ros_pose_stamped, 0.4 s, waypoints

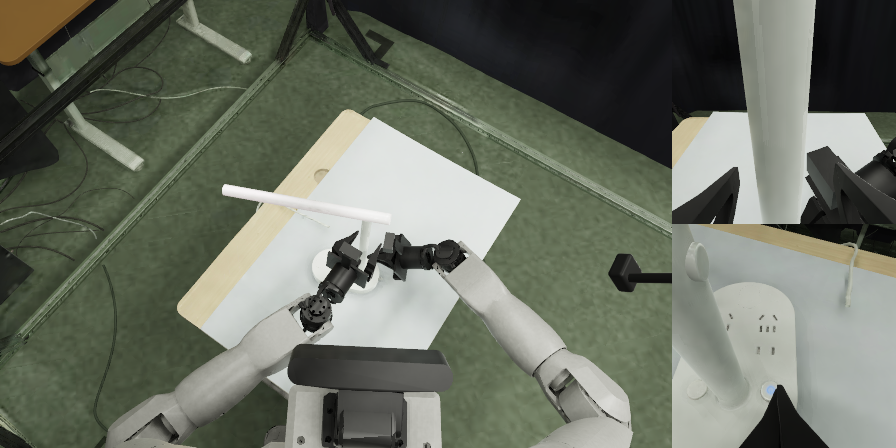R 557 -44 62, 15 87 -48, 99 -16 2, 0. L 531 -24 222, 85 -51 -11, -51 -86 -1, 58. Camera 27 35 1374, 43 1 -90, 4 -100 1
right_pose: {position: {x: 0.5567, y: -0.0443, z: 0.0621}, orientation: {x: -0.652, y: -0.559, z: -0.396, w: 0.325}}
right_gripper: {position: 0.0000}
left_pose: {position: {x: 0.5308, y: -0.0240, z: 0.2218}, orientation: {x: 0.718, y: -0.199, z: 0.644, w: 0.175}}
left_gripper: {position: 0.0579}

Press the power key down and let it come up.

right_pose: {position: {x: 0.5542, y: -0.0399, z: 0.0611}, orientation: {x: -0.655, y: -0.556, z: -0.392, w: 0.330}}
left_pose: {position: {x: 0.5313, y: -0.0239, z: 0.2230}, orientation: {x: 0.718, y: -0.199, z: 0.644, w: 0.175}}
left_gripper: {position: 0.0601}
